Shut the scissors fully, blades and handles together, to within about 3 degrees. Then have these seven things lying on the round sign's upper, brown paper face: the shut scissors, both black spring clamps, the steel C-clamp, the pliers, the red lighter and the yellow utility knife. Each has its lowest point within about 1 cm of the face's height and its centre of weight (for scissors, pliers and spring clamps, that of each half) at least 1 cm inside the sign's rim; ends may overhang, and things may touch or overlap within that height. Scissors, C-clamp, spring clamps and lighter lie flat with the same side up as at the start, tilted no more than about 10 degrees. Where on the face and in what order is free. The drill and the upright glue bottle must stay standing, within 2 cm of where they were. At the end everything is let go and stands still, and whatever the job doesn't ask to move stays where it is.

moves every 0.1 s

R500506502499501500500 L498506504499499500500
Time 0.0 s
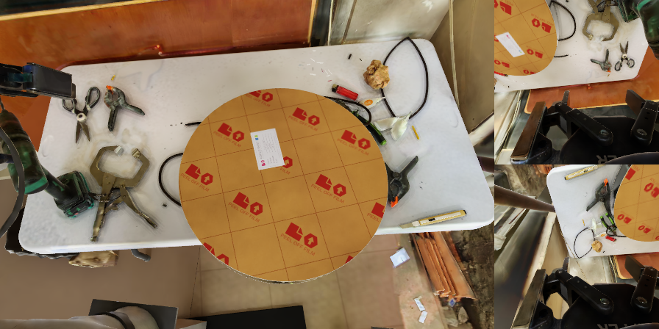C566 R601593305506587548400503507087e574554157 L422593322504588548400501507088e424552172

R499512503498503501500 L496512508498498500500
R498522507497506502500 L493523517496495499500
R498530510496508503500 L489532525495493499500
R498531512496509502500 L488533527495493499500
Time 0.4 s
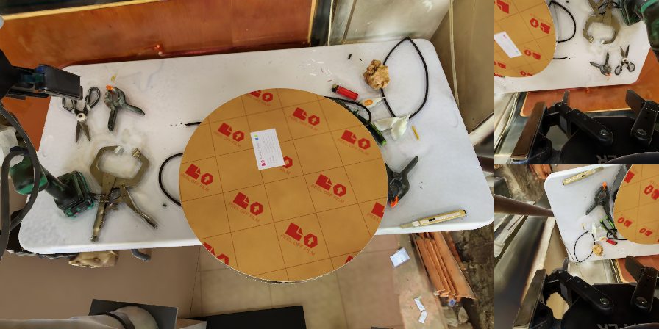C566 R600599305506589545401501510087e574552159 L421600325504589545400502504088e424547177

R499534514495510503485 L486536529494492499500
R499535515495511503485 L485537530494492499500
R499537515495512503485 L484537531494491499500
R499528513496510503500 L487526525495493499500
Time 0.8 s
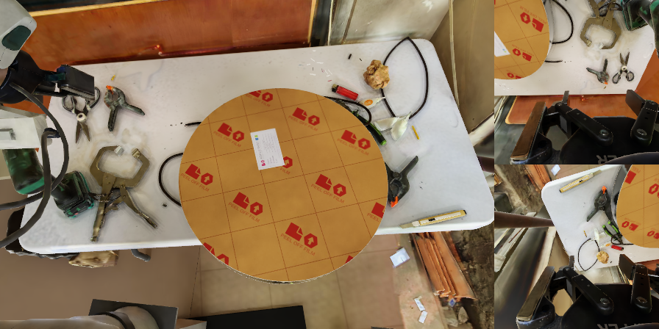C566 R600610308508592539402500518072e573546165 L418612332502592539400503497088e426538189

R499529513496510503492 L487525526495493499500
R499531513496510504492 L487525528495493499500
R498535514495511504492 L485530531495492499500
R498529512496509503500 L488524526496493499500
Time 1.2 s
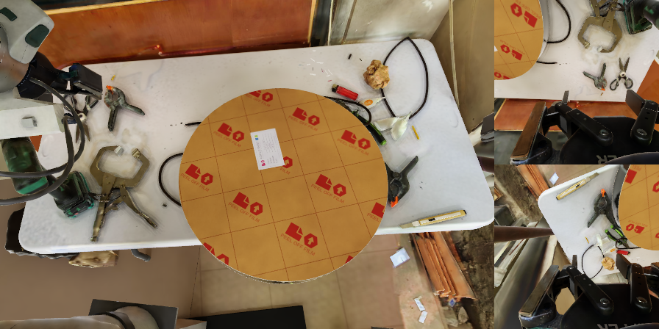C566 R599619311508594534404499526064e573540173 L416620338500594534401504490088e426532201

R498531513496510503493 L487526528495493499500
R498532514496511504494 L487528530495493499500
R498536515495512504494 L486531533495492499500
R499529513496509503500 L488525527496493499500
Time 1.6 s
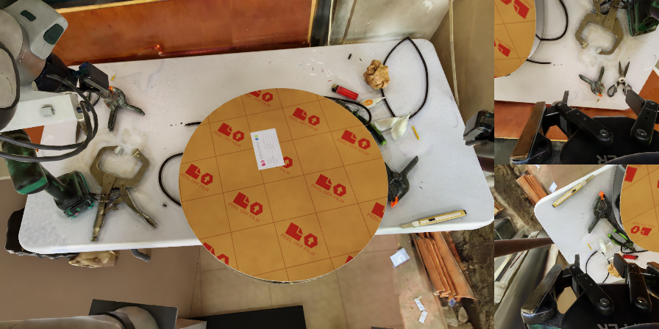C566 R598627313508595529406498534057e572535181 L413628344499595530401504485088e426528214

R498531514496510503490 L488527529496493499500
R498532515496511504490 L488529530495493499500
R497535517495512504491 L487532533495492498500
R498528515496509503500 L489525528496493498500
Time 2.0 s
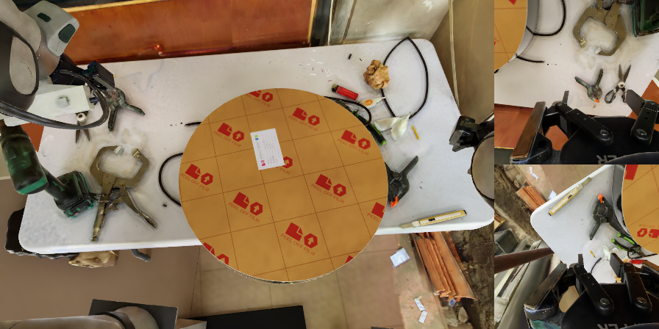C566 R598637315508597524409497541047e573531191 L410637350498597524402503479088e425526228

R498529517496509503490 L489527529496493498500
R498531518496510504490 L488529531496492498500
R498535519495512504490 L487533533495491498500
R498528517496510503500 L489526528497493499500
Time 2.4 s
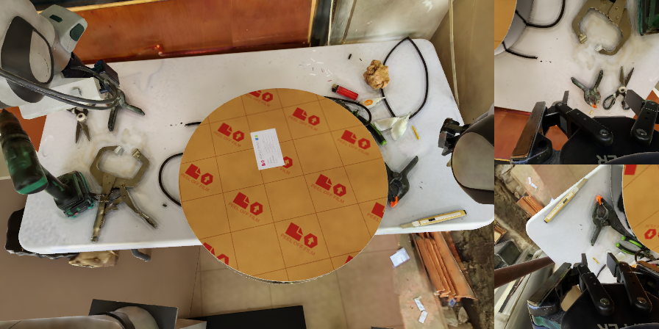C566 R597648318507598518413497550037e575527205 L407648358497598518404503471088e424527244

R498530518496510504500 L489529529496493499494
R498533519495510504500 L489530531496493498494
R498537519495511504500 L488533533495492498494
R498529517496509503500 L489526528496493498500
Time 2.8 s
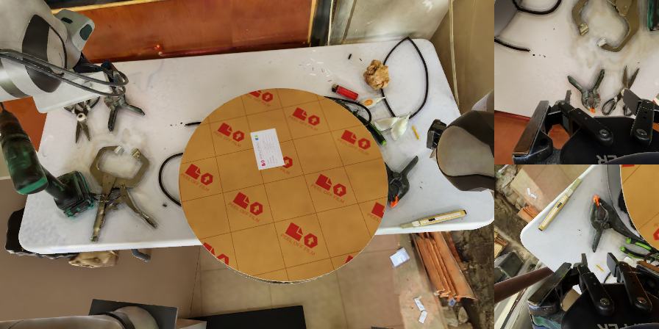C566 R596657320506599512418498557037e577526218 L405657364497599513406502466082e424530258

R497531517496510503500 L489529528496493498500
R497532518496510503500 L489530529495492498500
R498535518496511503500 L488533530495491498500
R499528516496509502500 L490526525495493498500
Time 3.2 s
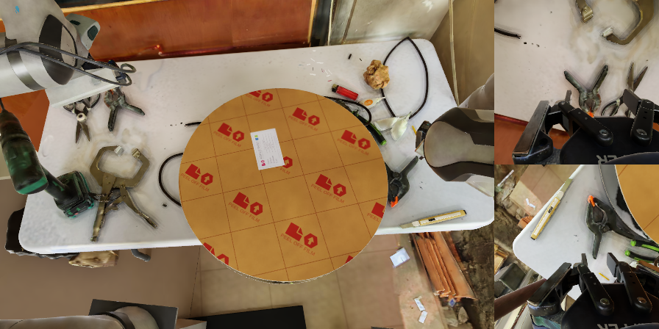C566 R595666323503600507423498564037e580527230 L402666371497600508409501460082e423535270

R500527515497508502500 L491525524495494498500
R500524515497507502500 L492522522495494498500
R500521514498507501500 L493519520496494498500
R500519513498506501500 L493516518497495498500
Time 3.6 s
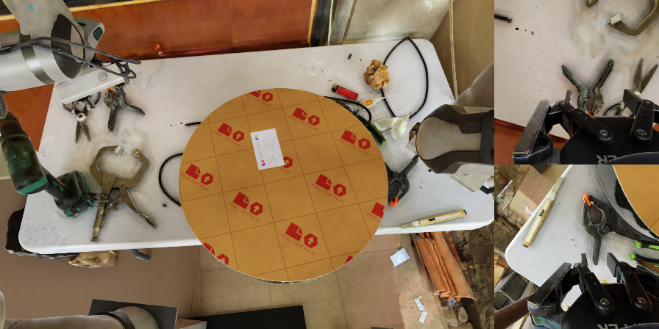C566 R595673325501600503427499568037e582529240 L400674376498600504410500455082e422541279

R500516511498505500500 L494513516497495498500
R501512510499504500500 L495510513497496498500
R501510509499504500500 L496507511498496498500
R501509509500504500500 L497506510498497499500
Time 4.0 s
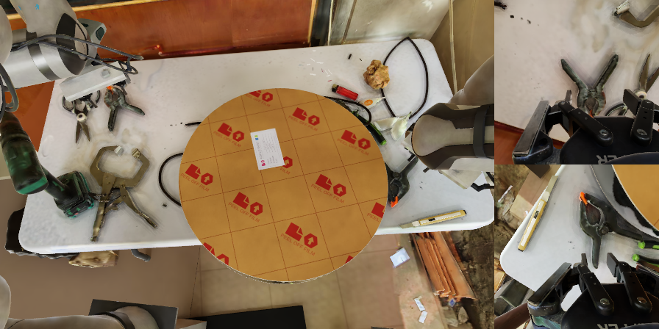C566 R594677327500600501429499570037e584530245 L398678380498600502412499453082e421545284

R501508508500504500500 L498505508498497499500
R501509508500503500500 L498505508498497499500
R501509508500503500500 L497505508498497498500
R501507507 L497504507499497498500
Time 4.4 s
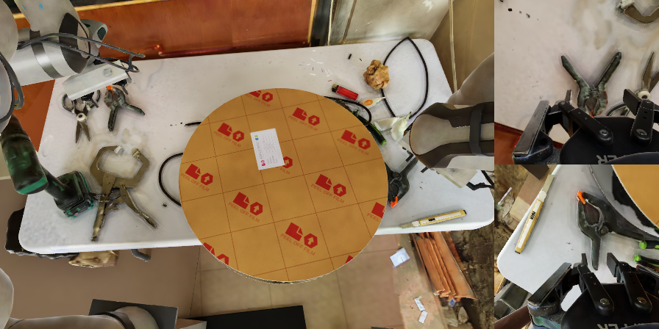C566 R594679327500600500430500571037e584531247 L398680381498600501412499452082e421547286

R501505507 L498502505499497499500
R502503506 L499500503
R502501506 L500498503
R502501505 L500497502
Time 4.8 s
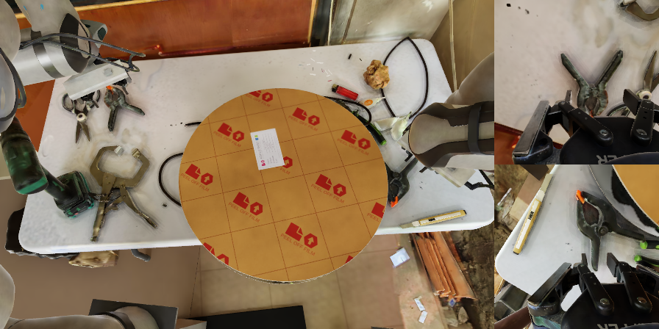C566 R594680328499600500431500572037e585532248 L397681382498600500413499451082e420548287

R502501505 L500497502
R501501504 L500498502
R501501503
hold
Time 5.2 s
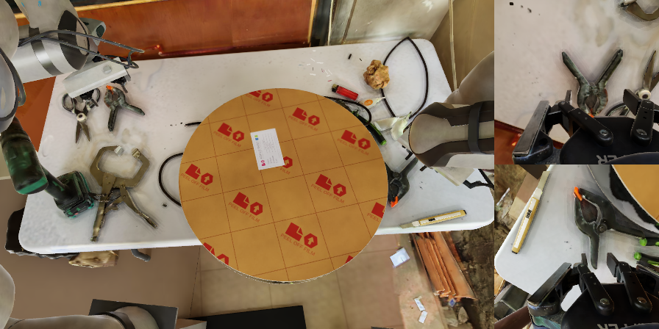C566 R594680329500600501432499573037e585532249 L397680382499600500413499450082e420548287

hold
hold
hold
hold
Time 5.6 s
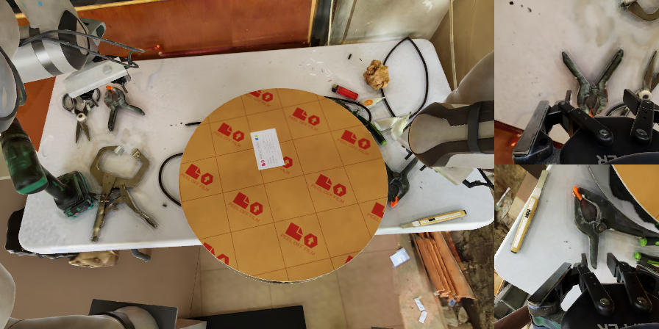C566 R594680329500600501432499573037e585532249 L397680382499600500414499450082e420548288

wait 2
R499505500 L500506500
R498510500 L500513499
R498516500 L500520500
R498519499 L500524501
R498519499 L500522503
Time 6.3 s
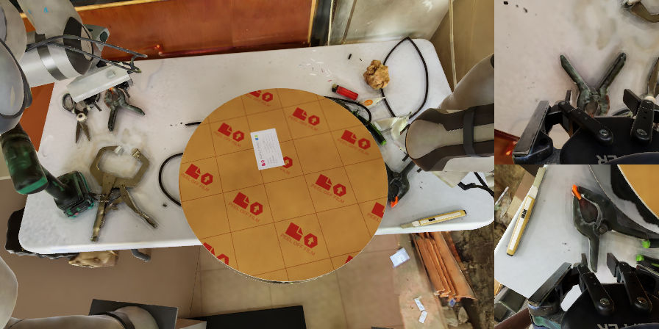C566 R594684329500600501431499573038e586533252 L398685381499600498414498449082e420550290

R499516499 L500519504502500500500
R500512500 L500514504
R501509501 L500510504
R502506501 L501507504
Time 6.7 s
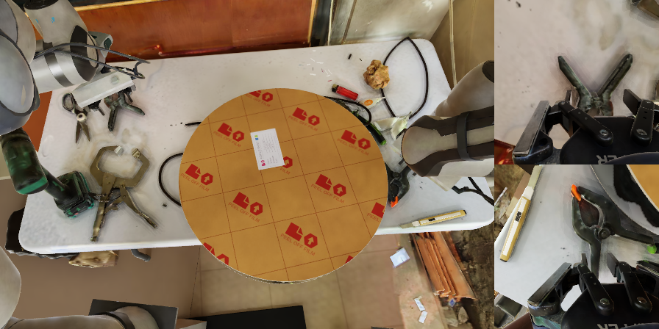C566 R593688329499600501431499573038e587535255 L398690381499600498414498449082e420552292

R502505501 L501505504
R502504500 L501503504
R502503500 L501502504
R503502500 L501502504
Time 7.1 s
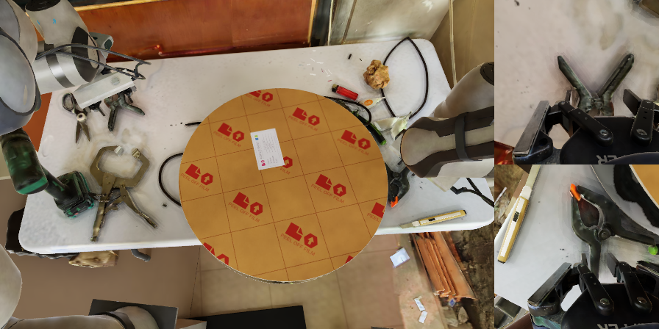C566 R593688329499600501431499573038e587535256 L397690381499600498414498449082e420553292

R503501500 L501502504
R503501500 L501502503
R502501500 L502501501
R501501500500500499462 L501501500500500499460
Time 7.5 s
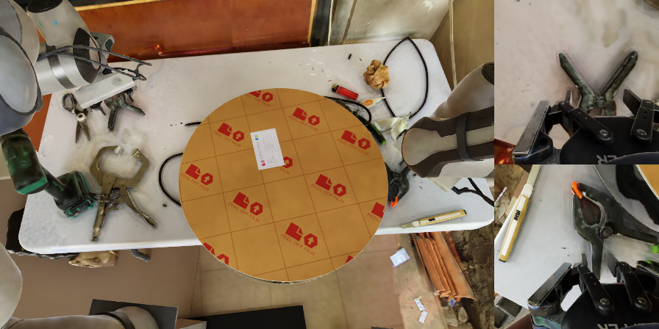C566 R594689329500600501432499573037e587535256 L398691382499600500414499449082e420553293

R499500500500499500462 L500500499500500499460
R498500500500499500463 L499499499500500500460
R498500500500500500480 L499499499500500500460
R499500500500500500484 L499499499500500500460
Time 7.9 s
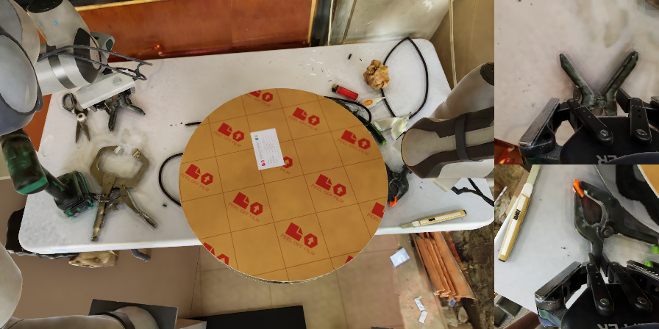C566 R594689329500600501431500573016e587535256 L398691382499600500414499449063e420553293

R499500500500500500484 L499499499500500500460
R499500500500500500484 L499499499500500500460
hold
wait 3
R500494499 L500494498
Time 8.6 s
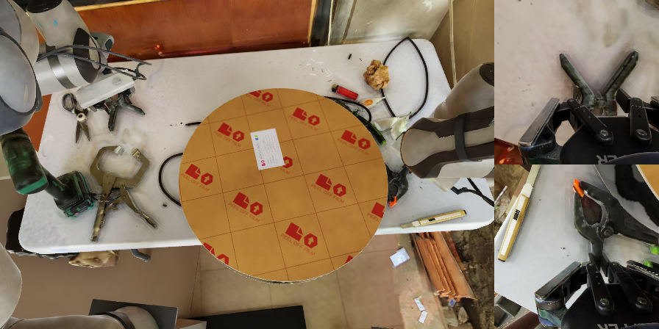C566 R594689329500600501431500572016e587535256 L398691382499600500414499449063e420553292

R501488499 L502488498
R502473497 L507472496
R503459495 L511458495
R506441490 L519442490
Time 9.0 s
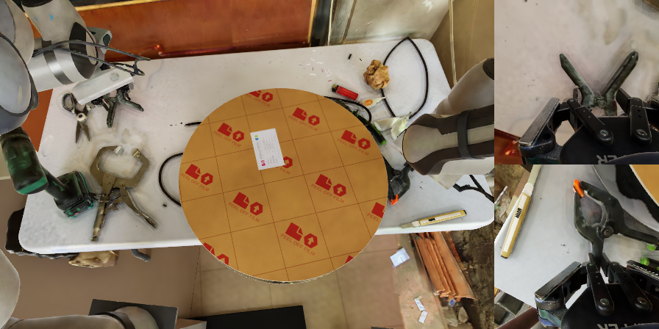C566 R594687330500600501432500573016e586535255 L398688384500600501414500449063e420552291

R507428485 L525433485
R507426481 L527433482
R507430478 L526437480
R506446477 L520452481498499502490
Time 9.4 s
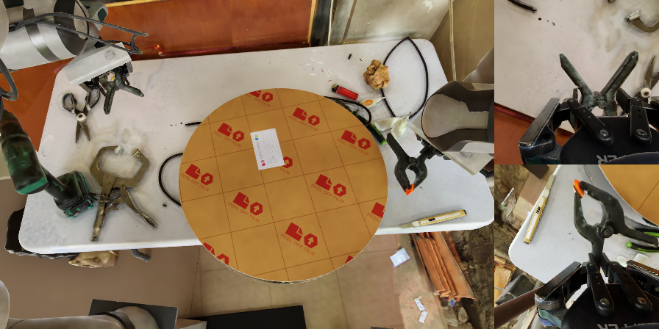C566 R596666329501600501433500574016e582528239 L406667382501600502413502450063e423542281

R505461478 L514465483498499502490
R504477481 L507481486498498502490
R502488484 L503491489498498503490
R502493487499498502490 L501496491497498503490
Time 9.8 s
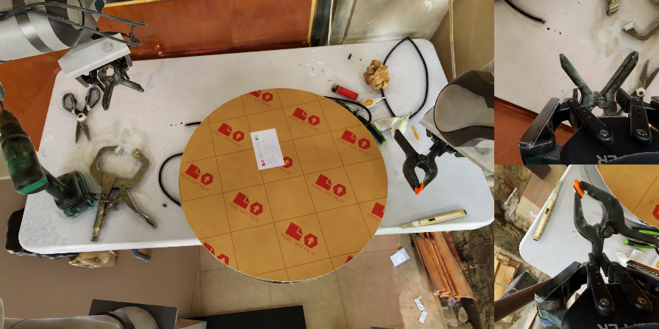C566 R597660327502600501433500574016e580527231 L408661380502600502413502450063e424539276

R502495488499498502490 L501497492497498503490
R502494489499498502490 L502496493498498502490
R502494489499498502490 L502496494498498502490
R502494491 L501495495
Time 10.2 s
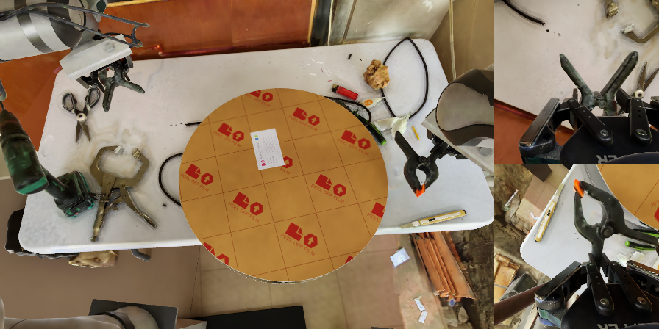C566 R597660325500600500432500573016e580527230 L408662379501600500414501449063e424539276

R501494493 L500495496
R499495496 L499496497
R498497498 L499498498
R498500500
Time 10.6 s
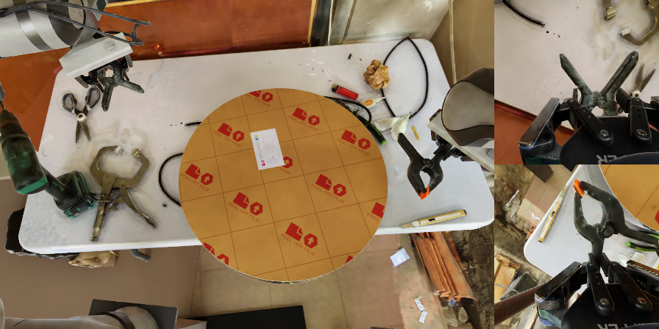C566 R598658324500600501431500573016e579526228 L408660379500600500414500449063e425538275

hold
R500502501
R501502502
R501502502
R500502502
R500502502
R500502502
R500502502
R500502502
R500502502
R500502502
R500501502
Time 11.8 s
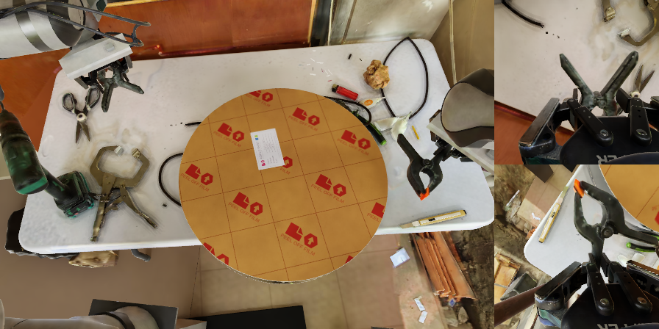C566 R597658323500600500431500573016e579526227 L408661378500600499414499448063e425538275

R500501502
R500500503
R500500503
R500500503
R500500502
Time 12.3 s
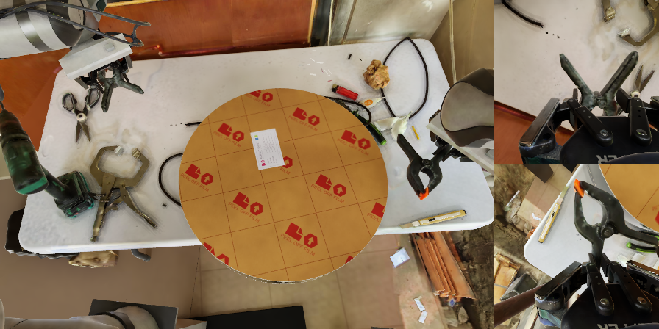C566 R597659324500600500431500573016e579526228 L408661378500600499414499448063e425538275

hold
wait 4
R495500498 L506501499
R491500495500498500490 L513501496
R485501492 L526501491
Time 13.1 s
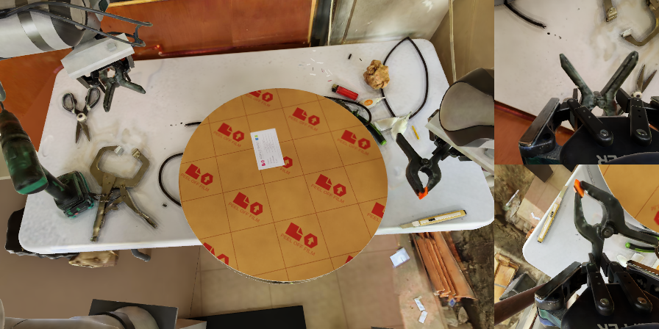C566 R597659324500600500431500572016e579526228 L410661378500600500414500449063e425538275

R480501489500497500490 L537501486
R481501488500497500490 L536500484
R478500485500497500490 L538498481
R476499482501496500490 L538497479
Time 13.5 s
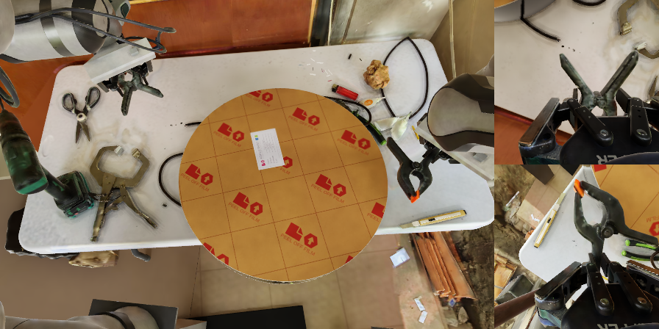C566 R592660323499600499428500570016e579526228 L422662376500600499414500450063e428537273

R474498480501496499490 L540497478
R471496477502496499490 L542497477
R470495476502496499490 L543498477
R469494475502496499490 L542498478
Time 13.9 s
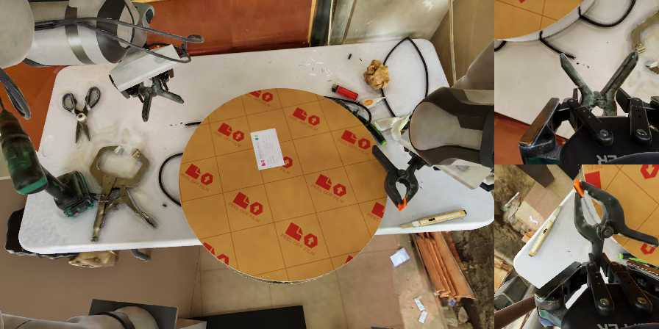C566 R583661319499600499425500566016e577526226 L436662371500600499414500450063e431535270

R470495474502496499490 L542498478501500501490
R470495474502497499490 L542498478
R470496475502497499490 L541498478
R470496475502497499490 L541497478
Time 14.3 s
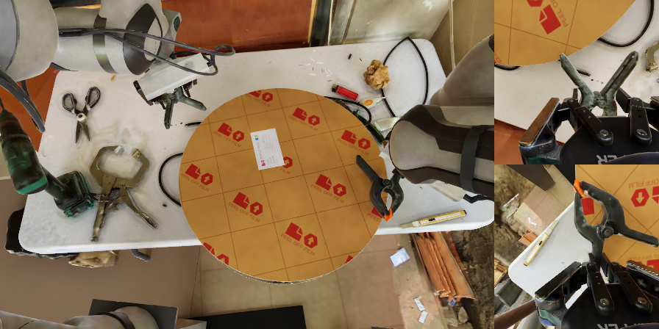C566 R574662315499600498421500561016e575526221 L450663366500600500413500450063e434534267

R470497475502497498490 L541497479
R471497475502498498490 L541497479
R474499476502498499490 L541498480
R476500478503499499490 L541498480
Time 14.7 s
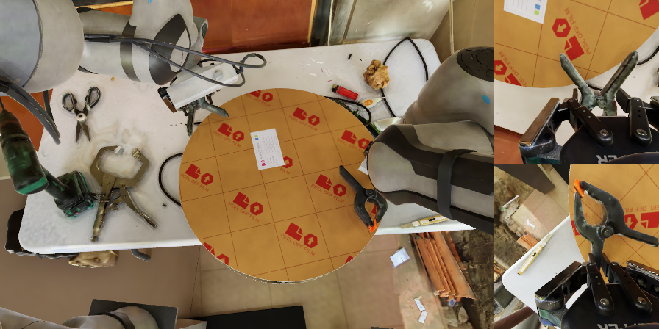C566 R565663310499600498418500558016e574526218 L464663361500600500413500451063e436533265

R479501479 L540499480
R482502480502500499490 L540499480
R484503481 L539500481
R486502483502500499490 L536501483
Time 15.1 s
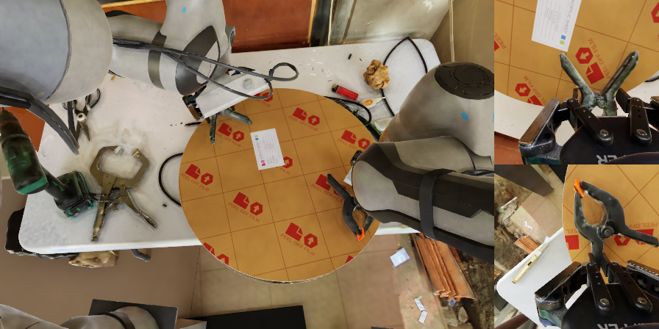C566 R559665307499600498417500556016e573526217 L476664356500600500413500451063e439533264

R490501486 L526501487
R494502488 L519504490
R497502490 L514508492
R498502491 L512510493
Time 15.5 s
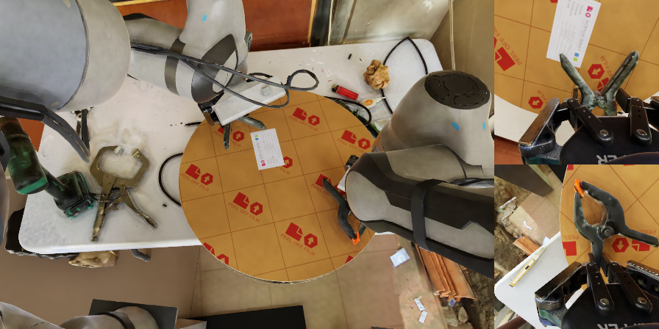C566 R557666305499600499417500556016e572526217 L484664353500600500413500451063e441533264

R498502491 L512511494
R498502491 L510511496
R498503492 L507512498
R498504492 L504513499
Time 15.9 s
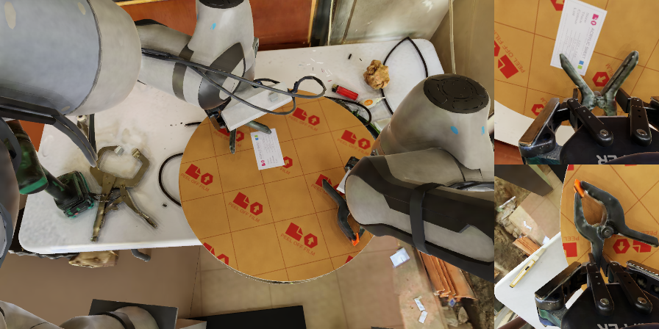C566 R557667305499600500417500556016e572526217 L488666351500600500413500451063e442534264

R497505492 L503513500
R497505492 L502512500
R497505493 L501511500
R498506493 L501510500
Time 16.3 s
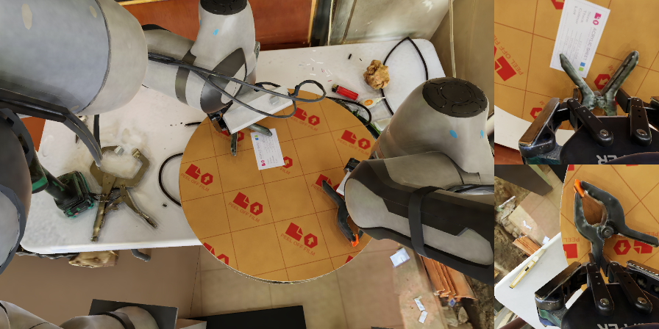C566 R557667305499600500417499556016e572526217 L488669351500600500413500451063e443535266

R498505494 L501508500
R498505494 L501506500
R498504494 L501504500
R498503494 L500504500
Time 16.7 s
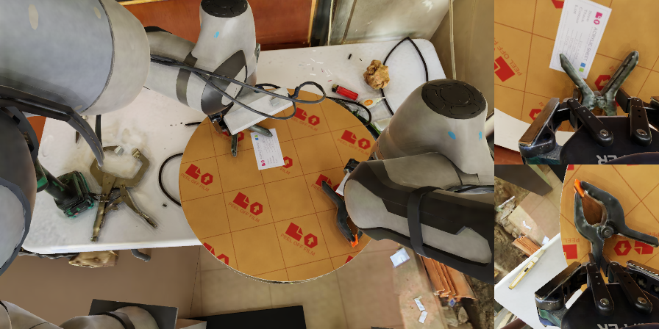C566 R557668305499600500417499556016e572526218 L488670351500600500413500450063e443535266

R498502494 L500503500
R498502494 L500503501
R498502494
R499501496
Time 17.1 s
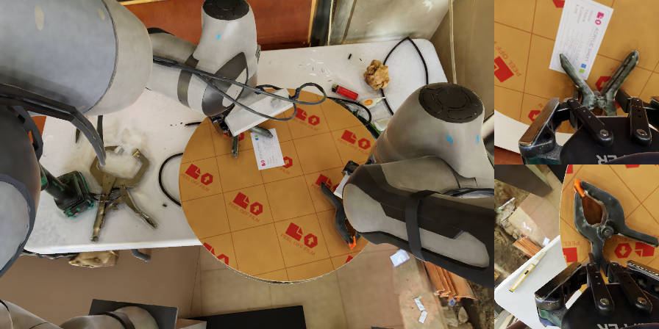C566 R556669303499600500418499557016e572526218 L488671350499600500414500450063e443535267

R500500498
R502498499
R502498500
R502498500
R502498500
R502498500
R502498500
R502498500
R502498500
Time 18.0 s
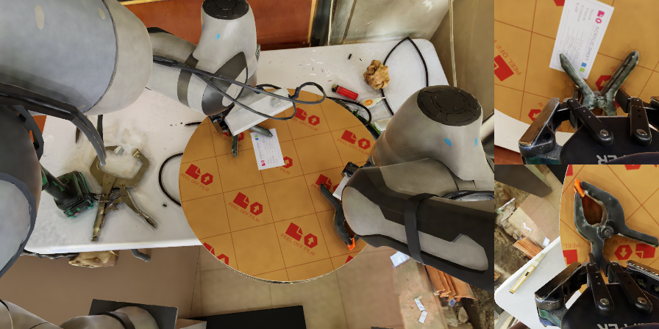C566 R556669303499600500418499557016e572526218 L488671351499600500414500449063e443535267

R502498500
R501498500
hold
hold
